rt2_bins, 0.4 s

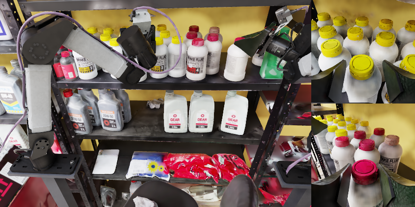R 368 -232 158, 54 80 28, 83 -56 -1, 47. L 371 150 153, 93 34 12, 34 -94 -1, 65. Camera -411 2 450, 80 9 -59, 8 -100 -4

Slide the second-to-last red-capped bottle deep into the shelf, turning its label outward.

0 129 127 128 128 128 128 167 128 124 124 129 127 89 33
